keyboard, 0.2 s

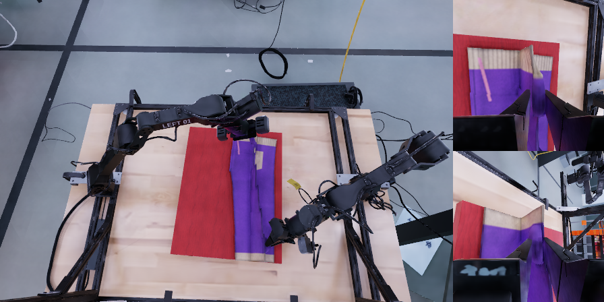R 120 873 78, -73 53 -44, -59 -80 2, 11. L 74 842 428, 47 87 13, 88 -47 -6, 12. Camera 1020, -1 92 40, 100 1 0

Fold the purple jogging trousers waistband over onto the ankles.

R> d2 f4 w1 x11 L> f1 x12
